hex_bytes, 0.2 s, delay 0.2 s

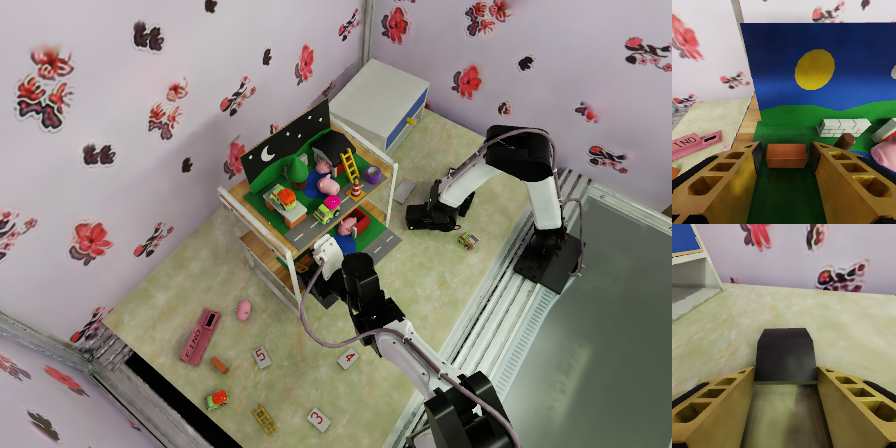R 338 1011 734, 34 38 86, 93 0 -37, 58. L -58 830 416, -66 33 68, 72 0 69, 50. Camera 1024, 0 86 52, 100 0 0

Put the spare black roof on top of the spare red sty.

8FF7D673D8327E47797CA7777FB7A481E79080076C
